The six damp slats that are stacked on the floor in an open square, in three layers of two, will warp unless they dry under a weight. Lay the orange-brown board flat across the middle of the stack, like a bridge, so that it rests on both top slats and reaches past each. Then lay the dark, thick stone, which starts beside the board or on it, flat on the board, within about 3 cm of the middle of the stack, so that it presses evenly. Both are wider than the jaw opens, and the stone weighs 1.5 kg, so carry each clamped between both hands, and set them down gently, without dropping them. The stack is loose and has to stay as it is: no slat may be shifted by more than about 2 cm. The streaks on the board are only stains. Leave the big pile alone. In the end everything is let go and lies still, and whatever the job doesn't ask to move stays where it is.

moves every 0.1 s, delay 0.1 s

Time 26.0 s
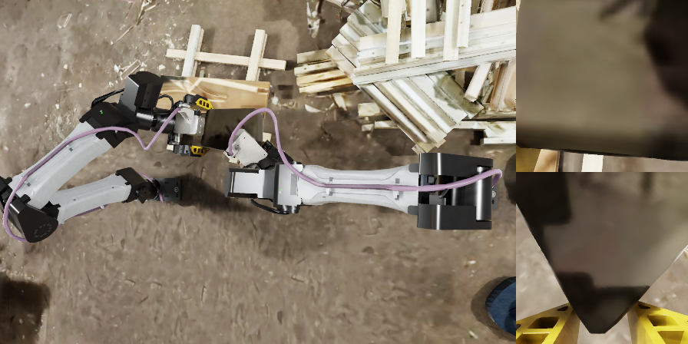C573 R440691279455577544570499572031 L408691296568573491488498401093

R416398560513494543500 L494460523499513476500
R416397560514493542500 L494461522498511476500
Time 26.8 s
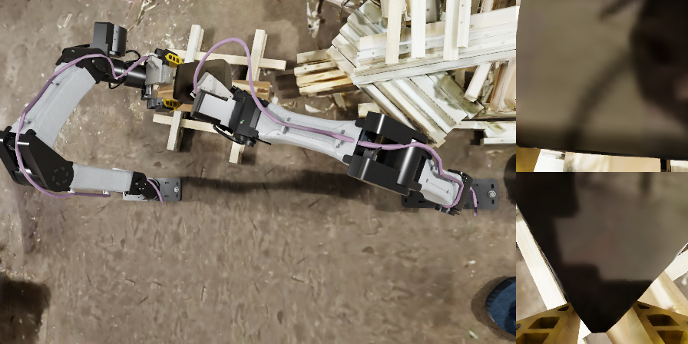C573 R421692311452576544567499575031 L388692326568573495494499400093

R441411520515497545500 L523493487497506477500
R443416516515497544500 L525496482496506477500
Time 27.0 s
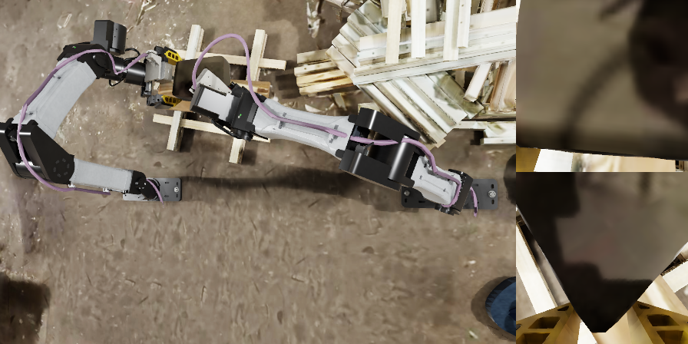C573 R420695313453577543567499575031 L387695329568573495494499400093

R444415515514497544500 L526494480496506477500
R444412515514497544500 L526492479495506477500
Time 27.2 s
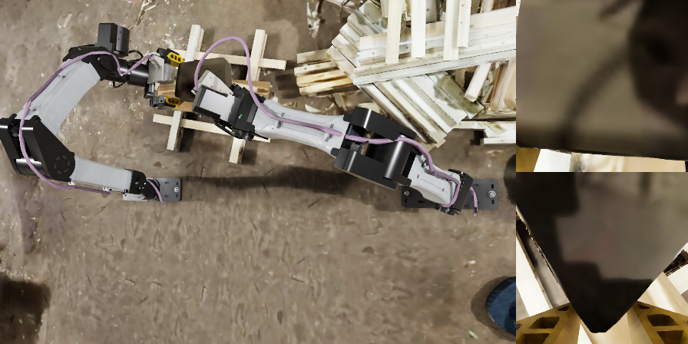C573 R419699313453577543566499575031 L387699329569572495494499400093

R444410515515497544500 L526489478495506478500
R444409515515497544500 L526487478495506478500
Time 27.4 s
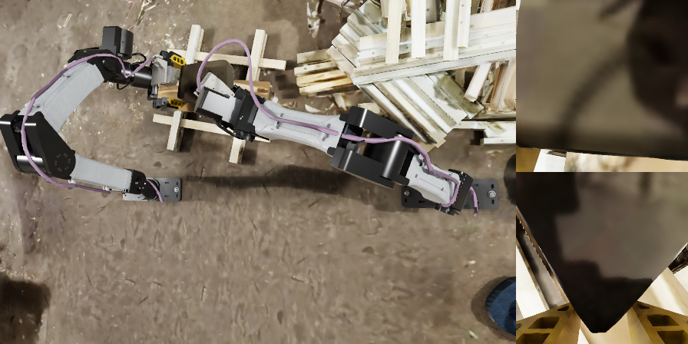C573 R419702313453577543566499575031 L387702328569572495494498400093

R448423513512497539500 L524487476494506480500
R453436511510497533500 L521488475492505483500
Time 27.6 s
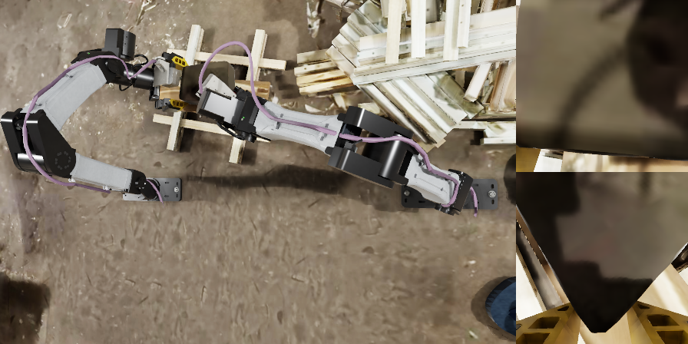C573 R419704313453577543566499575031 L387704328569572495494499400093

R464457508506498525500 L515491476493505487500
R476478505503499516500 L510496476493505491500
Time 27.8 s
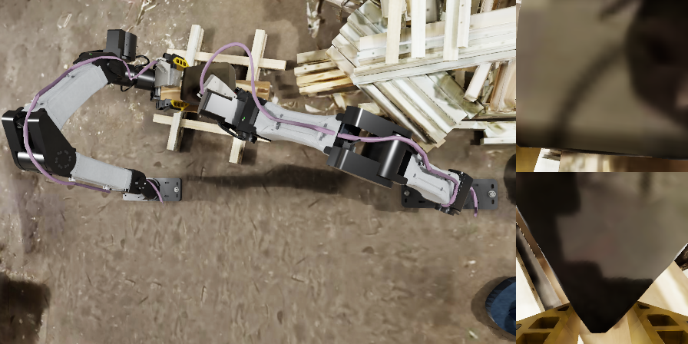C573 R419705313453578542566499575031 L387705328569572495494499400093

R486492496501502509540 L502498479494507494514
R496504488499505501540 L494499482495508498500
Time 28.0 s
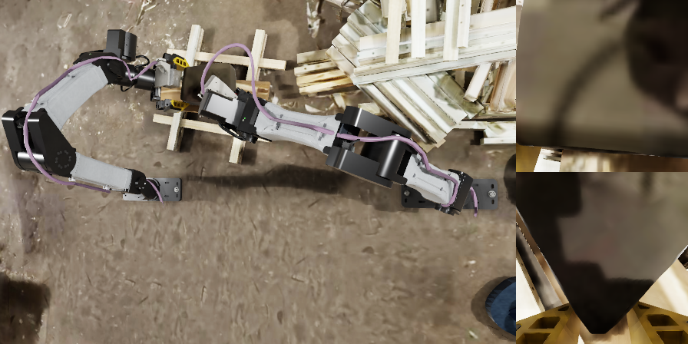C573 R419706313453577542567500574039 L387705329569572495493500400093

R500501484499504500526 L488497484494507498500
R502497483499501501500 L482497484492504499500
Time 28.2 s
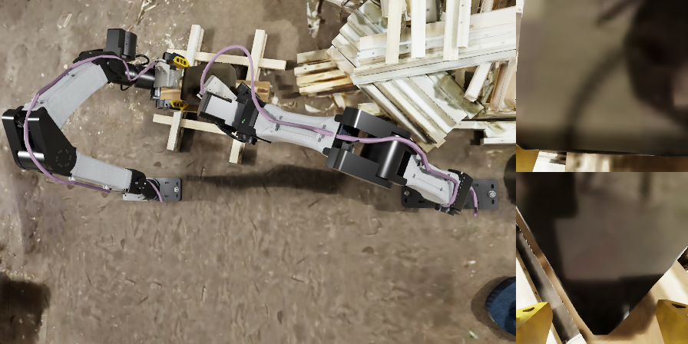C573 R419706311454577544568500573070 L387704329570571494488503401094

R501496490500499502500 L481497484492501500500
R502496497 L485496482492500501500
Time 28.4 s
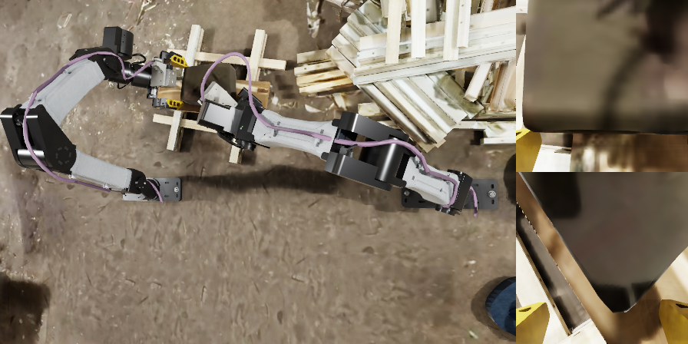C573 R420708309456579543569498573073 L384703330570571495487505401094

R498490500501500504500 L493499478491501501500
R495486501501499506500 L496500475490501501500
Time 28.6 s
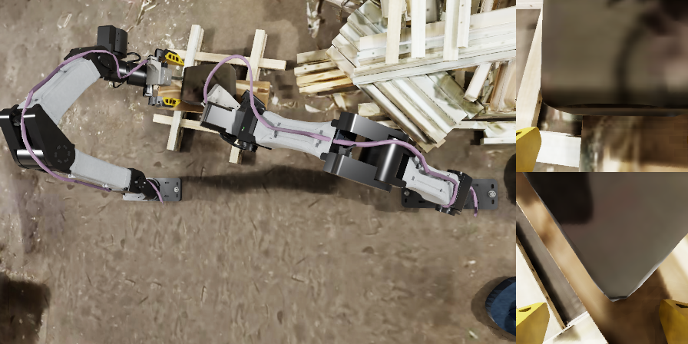C573 R421710308458580543569497573073 L382703331570571496488506401094

R494485500501499506500 L497500476490501501500
R494485501501499506500 L497500476489500501500
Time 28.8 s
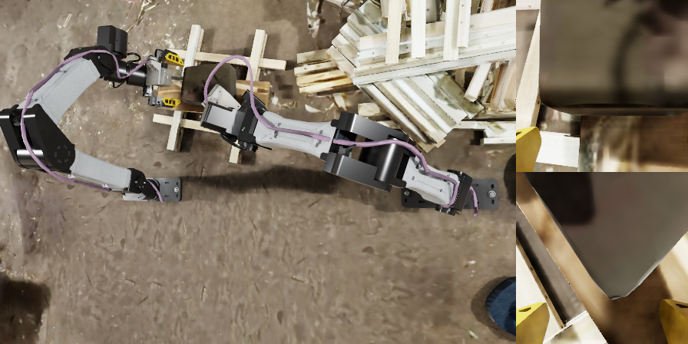C573 R421710308458580543569497573073 L382703331570571496487507401094

R494485500501499506500 L497500476489500501500
R494485500501499506500 L497500477489500501500
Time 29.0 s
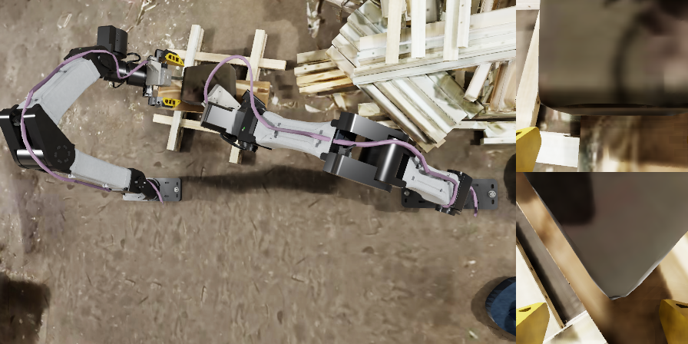C573 R421710308458580543569497573073 L382703331570571495487506401094

R494485500501499506500 L497500478490500501500
R494485500501499506500 L497500481492500501500
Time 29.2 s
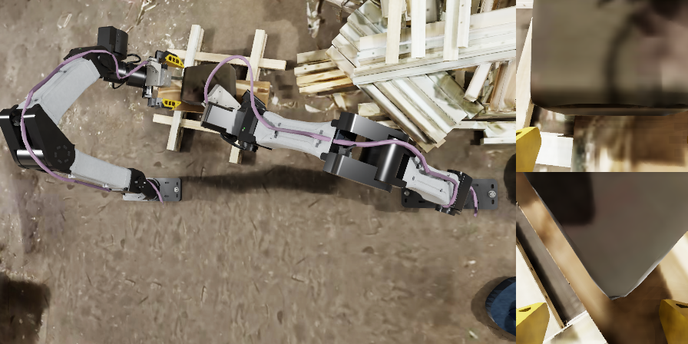C573 R421710308458580543569497573073 L382703330570571494487504401094

R494487500501499505500 L498501485493500500500
R495491499500499504500 L499501489495500500500
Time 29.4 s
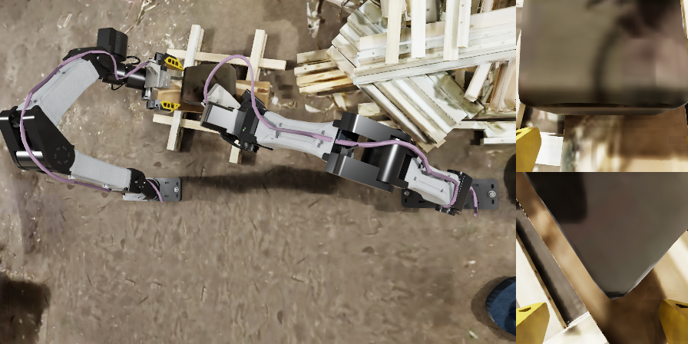C573 R421708308456578543569499573073 L382702327569572492487501401094

R497497499 L500502493497500500500
R500502499 L500502497
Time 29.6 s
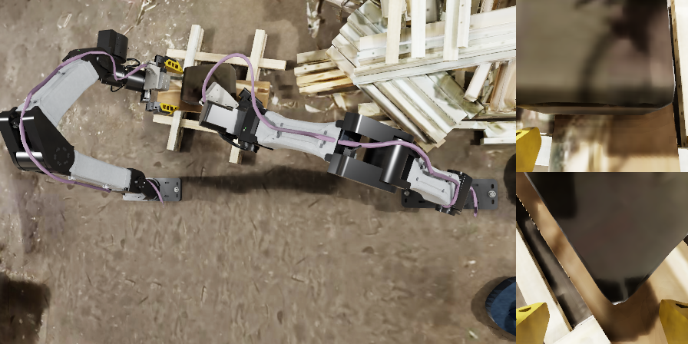C573 R420706308453577544569500573073 L381702326569571490487498401094

R501503499
R501503499
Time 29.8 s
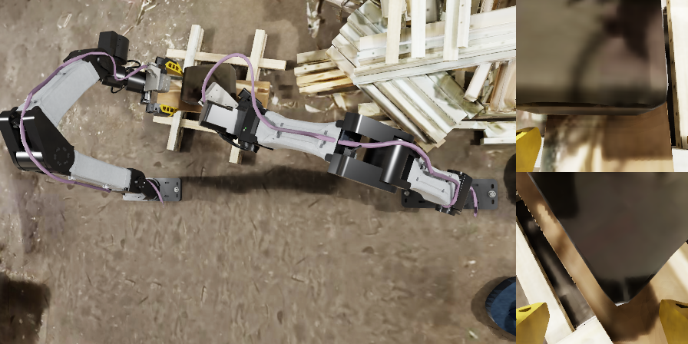C573 R420706308453577543568501573073 L381703325569571489487497401094

hold
hold
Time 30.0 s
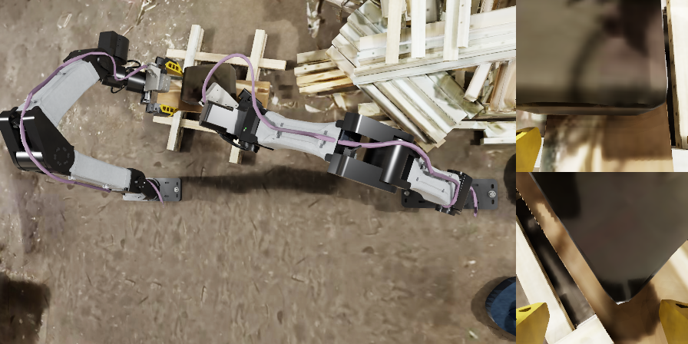C573 R420706308453577543568501573073 L381703325569571489487497401094

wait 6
R505493498499500497500 L498489496498500501500
R509486495499500496500 L495479491496500501500
R517471491498500496500 L487464493498497503500
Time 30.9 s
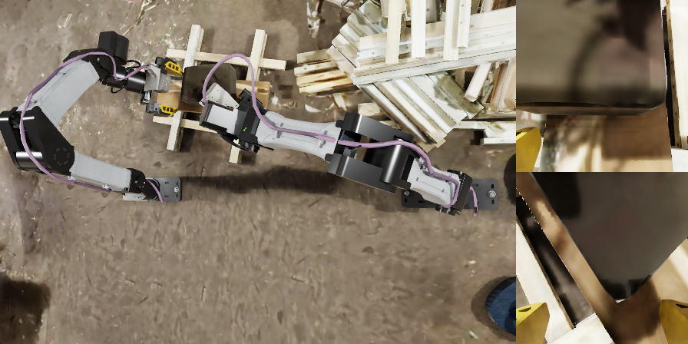C573 R421706307454578542568500573073 L381702325569571488487496401094

R521454489498500498500 L480453496500495505500
R535452484497500498500 L471459496500488509500
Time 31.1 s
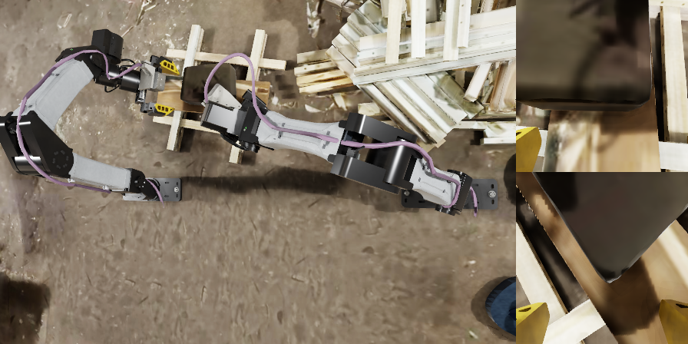C573 R425702306457580541568498573073 L378695325568573492490498401094

R548461479495500497500 L465471494498483512500
R561478475493500494500 L462482489495479514500
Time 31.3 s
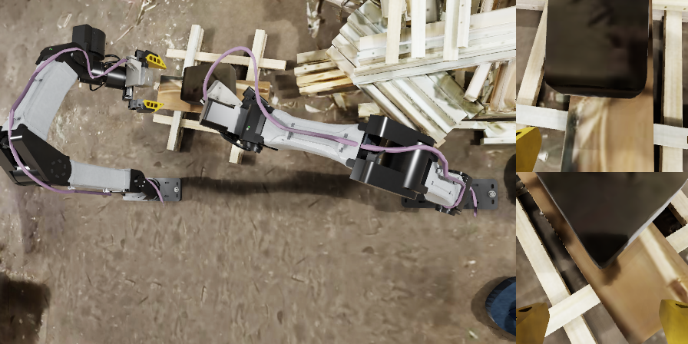C573 R430692304455579541568500574073 L373688326565576499497502400094

R567491473491500490500 L461486489494477514500
R564494476491501490500 L463487490494478513500
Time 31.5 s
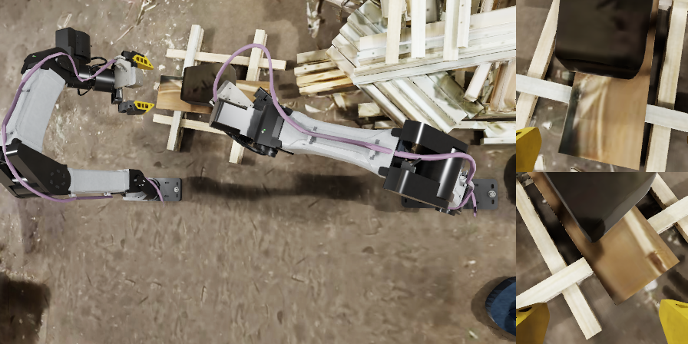C573 R440689299458582538567500574073 L367685325560580506508502400094

R561492477492501491500 L464486490494478512500
R548491483495501494500 L472491494494483508500
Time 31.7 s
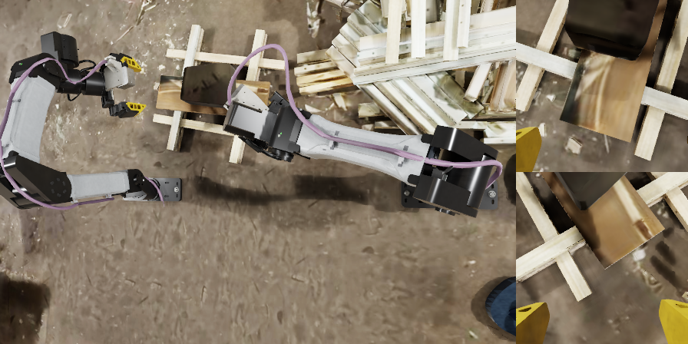C573 R447687296460584536567501574073 L362684324555583510516502401094

R538491489497502496500 L479494499494488505500
R522497494498502497500 L489497501495493502500
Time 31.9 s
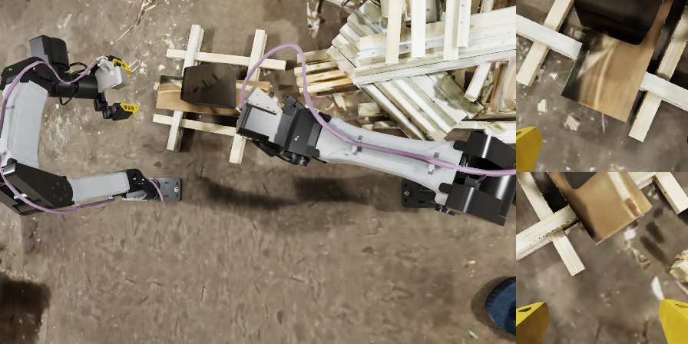C573 R455684293461585534567501574073 L358682323551585514524501403094

R513504497498502496500 L495499501496496501500
R507507499498501496500 L498501500496497500500
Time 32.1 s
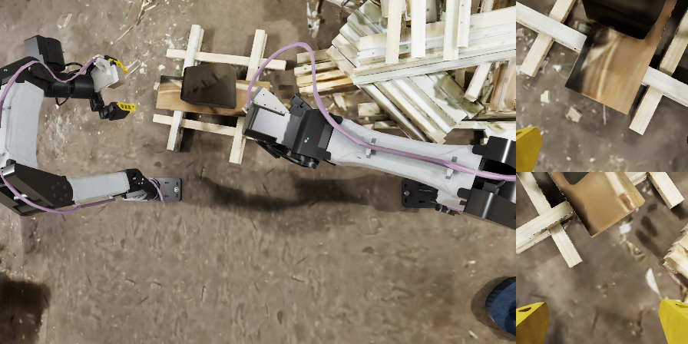C573 R457682292461585534567501574073 L356681323549586515527501404094

R505507500498501497500 L499501500497497500500
R504506500499501497500 L499501501497498500500
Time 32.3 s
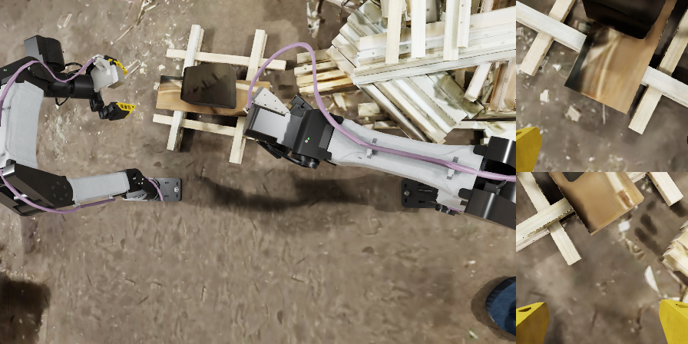C573 R458682292461586534567501574073 L356681323549586514527501404094

R504506500499501497500 L499501501497498500500
R504506500 L499501501497498500500
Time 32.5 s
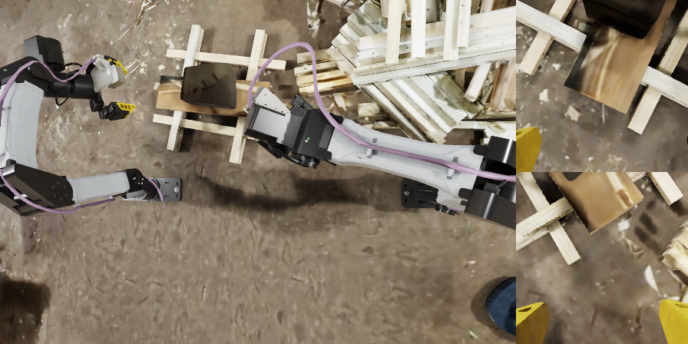C573 R458683292462586534567501574073 L356681323549586514528500404094

R502505500
R501505500
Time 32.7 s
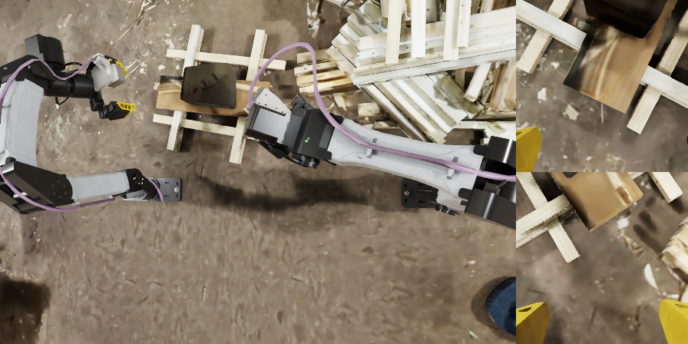C573 R459683292463587533567500574073 L356682323549586513529498404094

R500504501
R500503501
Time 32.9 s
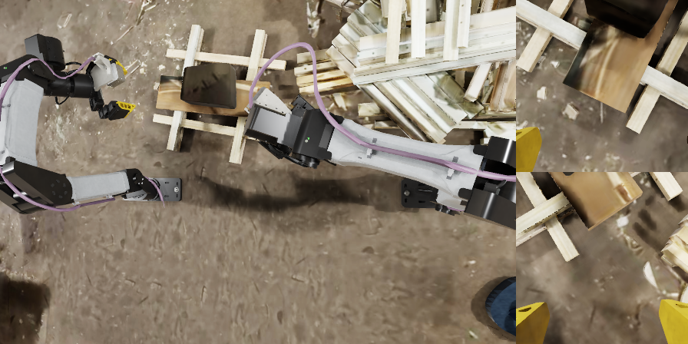C573 R459683292463587533568500574073 L356681323549586513529498404094

R500503501
hold
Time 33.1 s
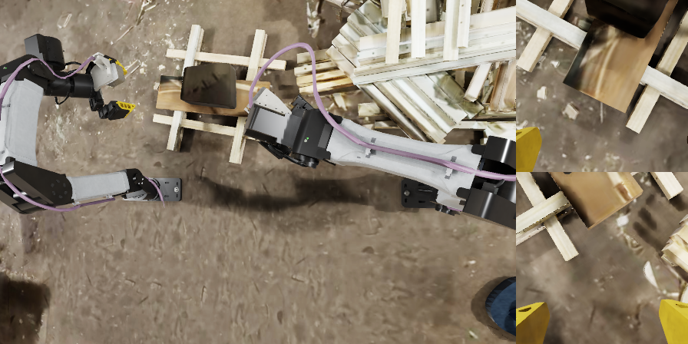C573 R459684292464587533568500574073 L356681323549586513529498404094

hold
hold
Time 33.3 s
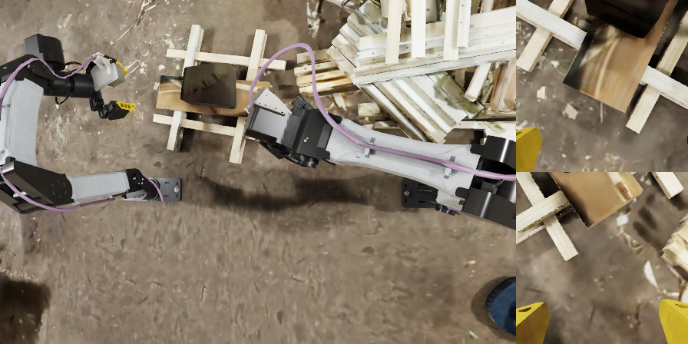C573 R459684292464587533568500574073 L356681323549586513529498404094

hold
hold
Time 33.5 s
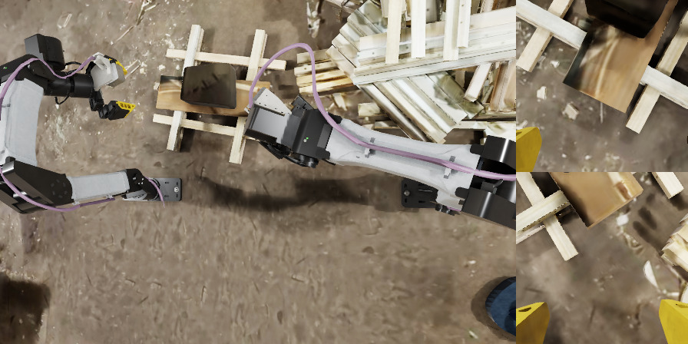C573 R459684292464587533568500574073 L356681323549586513529498404094

hold
hold
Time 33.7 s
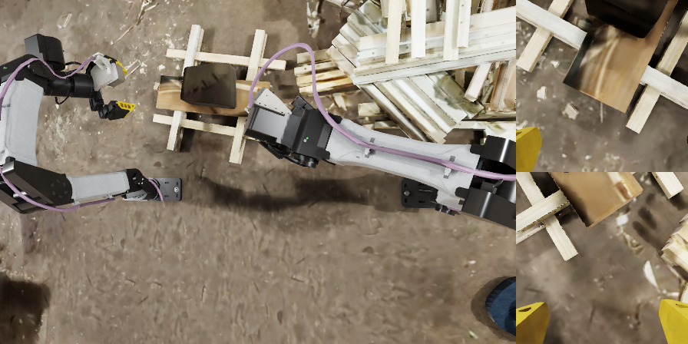C573 R459684292464587533568500574073 L356681323549586513529498404094

hold
hold
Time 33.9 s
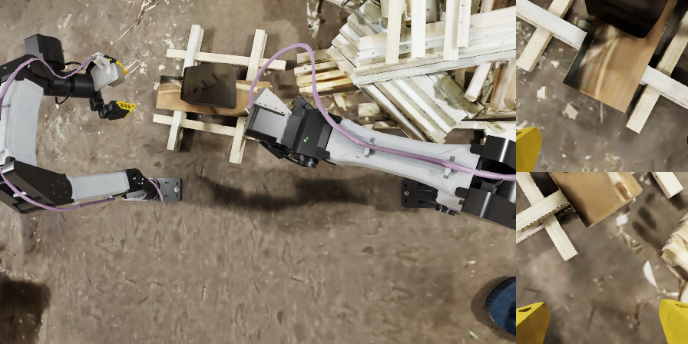C573 R459684292464587533568500574073 L356681323549586513529498404094

hold
hold
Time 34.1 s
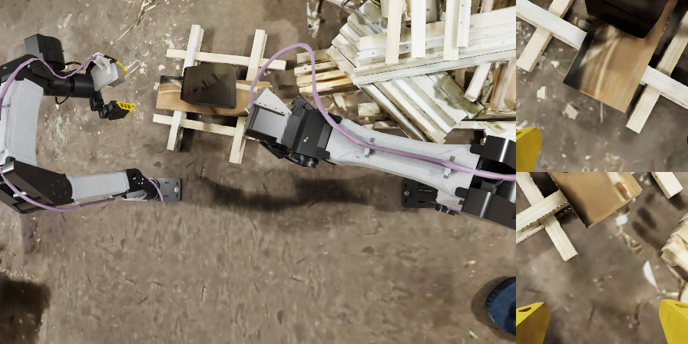C573 R459684292464587533568500573073 L356681323549586513529498404094

hold
hold
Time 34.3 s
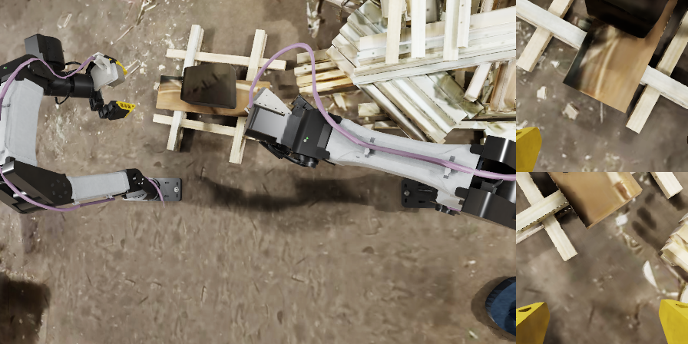C573 R459684292464587533568500573073 L356681323549586513529498404094

done
